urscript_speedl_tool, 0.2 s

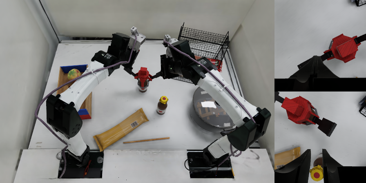R 125 702 496, -34 71 62, 93 14 35, 18. L -17 712 569, 44 62 65, 80 6 -59, 0. Camera 951, 1 87 49, 100 -1 0

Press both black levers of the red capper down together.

speedl(in_tool([0.045, -0.020, 0.076, -0.19, -0.18, -0.04]), a=5) # right
rq_move(234) # right
speedl(in_tool([-0.013, -0.009, 0.015, -0.08, -0.10, -0.04]), a=5) # left
rq_move(255) # left
